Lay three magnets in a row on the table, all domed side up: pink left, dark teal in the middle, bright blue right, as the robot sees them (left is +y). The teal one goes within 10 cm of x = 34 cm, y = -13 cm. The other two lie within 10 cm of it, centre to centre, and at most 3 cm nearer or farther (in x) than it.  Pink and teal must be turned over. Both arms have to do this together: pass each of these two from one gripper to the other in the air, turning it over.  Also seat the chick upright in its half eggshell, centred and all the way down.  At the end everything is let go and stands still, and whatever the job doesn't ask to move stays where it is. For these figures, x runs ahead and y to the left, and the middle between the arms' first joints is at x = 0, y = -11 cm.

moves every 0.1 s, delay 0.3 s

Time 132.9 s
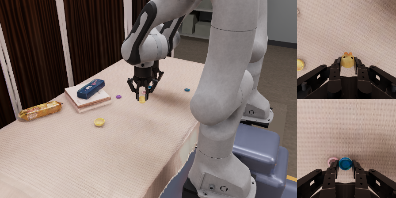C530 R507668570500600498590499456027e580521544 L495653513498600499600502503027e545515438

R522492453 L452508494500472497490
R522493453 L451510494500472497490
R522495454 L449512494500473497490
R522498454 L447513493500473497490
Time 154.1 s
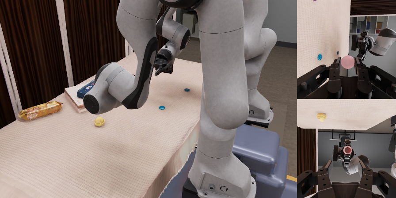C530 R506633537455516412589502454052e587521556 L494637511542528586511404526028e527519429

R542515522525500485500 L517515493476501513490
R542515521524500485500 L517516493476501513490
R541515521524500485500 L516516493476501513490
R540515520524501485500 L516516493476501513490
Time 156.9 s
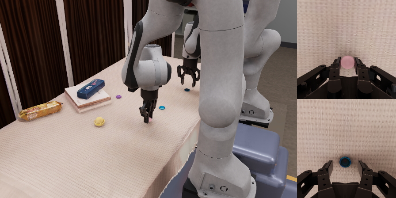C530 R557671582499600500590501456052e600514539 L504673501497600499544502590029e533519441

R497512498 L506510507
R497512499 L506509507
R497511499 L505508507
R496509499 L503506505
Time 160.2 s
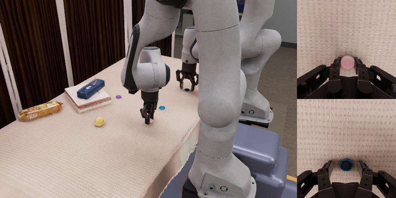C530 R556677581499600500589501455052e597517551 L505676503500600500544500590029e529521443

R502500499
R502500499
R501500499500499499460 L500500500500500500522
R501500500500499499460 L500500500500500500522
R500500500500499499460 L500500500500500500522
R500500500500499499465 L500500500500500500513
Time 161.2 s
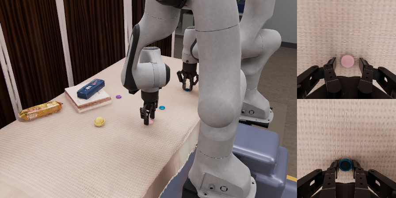C530 R557677581500600500589500455027e597516551 L505676503500600500544500590050e529521443

hold
hold
hold
hold
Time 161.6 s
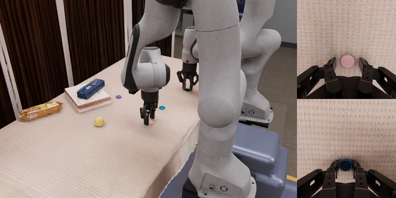C530 R557677581500600500589500455027e597516550 L505676503500600500544500590050e529521443

R499496500 L500496500
R499492500 L500491500
R499481500 L499480500502500499500
R500470501499501501490 L499470500503500498500
R495457495494501504490 L497464498510501495506
R488447489490501506490 L495461496515502494506
R478448481487500509490 L493464494520502492505e559485487
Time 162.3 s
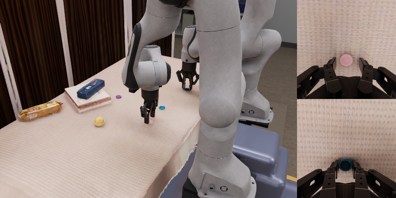C530 R556675580500600498590499456027e598516546 L506673504501600500543499590050e531520442

R470453477486501511490 L492467494524502491500e555488490
R468463473484501512490 L492468497527502490500e546491490
R467473471481501512490 L492468502530502489500e536494490
R466480470478501512490 L491468505532501488500e526495489
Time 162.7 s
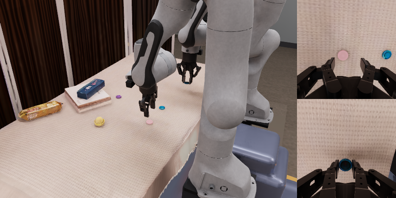C530 R553662577496599488590498456027e605513529 L506665505509599511542486590056e542516438

R464483470477502513490 L489468507532501488500
R462485471476502513490 L485469507531501489500
R461486471475502513490 L484472508528500490500
R461489471475502513490 L485475509528499489500
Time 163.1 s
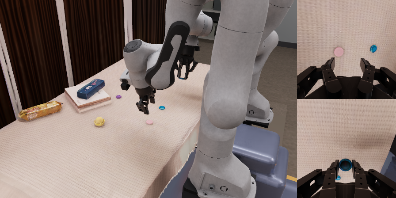C530 R546653568487595470590499457026e612513522 L506658503520592534539460583056e551514435

R460491473474502513490 L485477510528499489500
R460493474474502513490 L484478511528499489500
R460494475473502513490 L482480511527498489500
R459494476473502513490 L480482512528498489500
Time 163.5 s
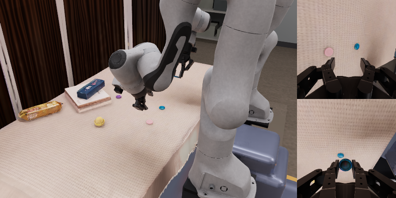C530 R537646558476583450590500457026e612513525 L504650503531576556533436569056e553514433

R459494476474502512490 L478484512528498488500
R458494477474502512490 L477486512528498488500
R457493476474502512490 L475487512528497487500
R457493476474502512490 L474486513529497487500
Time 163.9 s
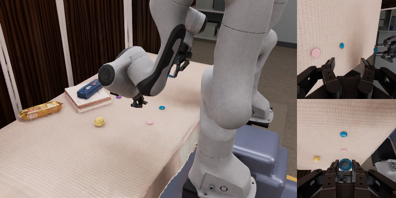C530 R529641548467565431590501457026e607513533 L503642504539557572525418552056e548514430

R456493476475503512490 L473485514529497487500
R456494476476503511490 L473483516529497487500
R456494476477503511490 L472481518528496487500
R456494475479503510490 L476484525522496491500
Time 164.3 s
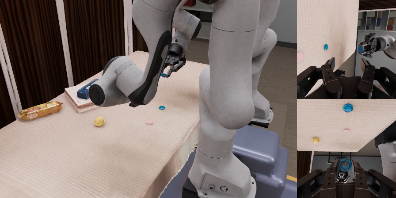C530 R520636539462542418591500458026e600514542 L501635505545533583513406530056e536516427

R457495477481503509490 L480488529517496494500
R465499484486503506490 L484494526511496497500
R468500487489503505490 L489499523507497499500
R471501490491503504490 L492502520505497500500
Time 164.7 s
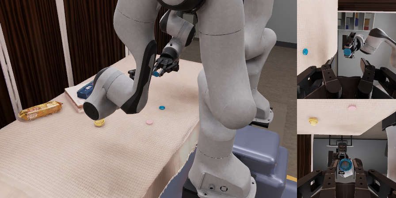C530 R511631530458520411591500458026e592517549 L498628509547508588501400508056e524520424

R472500491492503504490 L492504518504497500500
R474501491492503504490 L492506517503497501500
R478503495494504503490 L490507514503496501500
R479505496494504502490 L489508513503496501500
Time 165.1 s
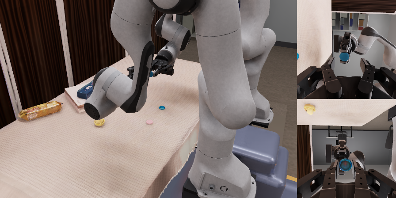C530 R505628524458509410591500458026e587520553 L498625513547502588499400503056e521521425

R480506497495504502490 L489508513503496501500
R480505497495504502490 L490509513502496501500
R479505497495504502490 L490509514502496501500
R481506498496504501490 L490510513502496501500
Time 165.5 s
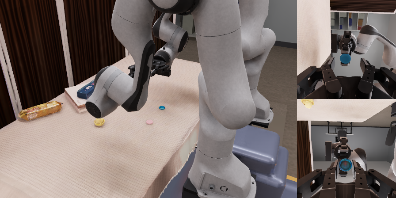C530 R503626522459505409591500459026e585521553 L499624515547501588499400502056e521521425

R483507500496504501490 L490510513502496501500
R485507501497504501490 L490511513502496501500
R486508502497504501490 L489511512502496501500
R486508503497504501490 L489511511502496501500
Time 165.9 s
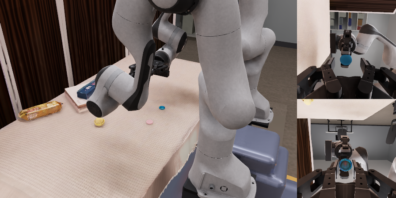C530 R501626520459503409591500459026e585521554 L499624517548501588498400502056e521521426

R486508503497504501490 L488511510502496501500
R488508502497503500490 L488511510502496501500
R492508501 L488511510502496501500
R495506501 L490511508502497501500
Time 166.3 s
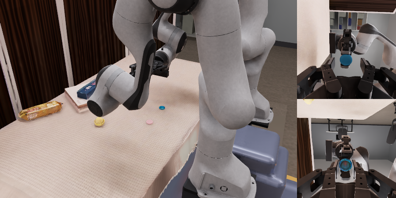C530 R500625520457502410591501458026e584522554 L500624517548501588498400502056e521521426

R498504501 L493509506
L495506503
R501498501 L497503500
R502497501 L498500499
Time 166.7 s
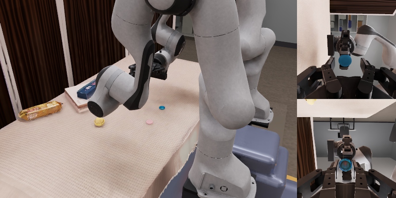C530 R497628520456499410590499456026e581524557 L498626519545501589500400501056e520522426

R502497501 L499498498
R502497501 L501497498
R503497500 L502497498
R503497500 L502497498
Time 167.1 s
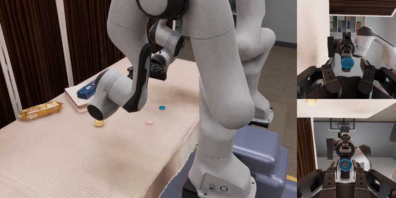C530 R497628520456499410590499456026e580524558 L496627520544499590499400499056e516524426

R503497500 L502497498
R503498500 L502498498
R503499500 L501499497
R504500499 L501500497499500500490
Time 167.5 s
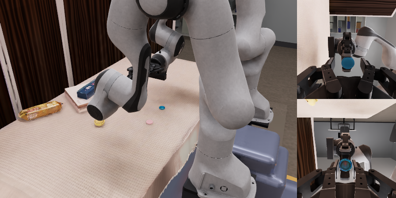C530 R496628520456500410590500456026e581524557 L496628520544499590499400499056e516524426

R504501499 L501500498499500500490
R503501499 L502500498499500501487
R502500499 L502500498
L502500498499501500460
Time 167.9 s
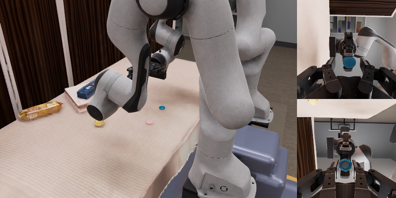C530 R497627521455500410590501455026e581524557 L496628520544499590499400499050e516524426

L502500498499501501460
L502500498499501500461
R499498500 L503500498499501500473
L503501498499501500473
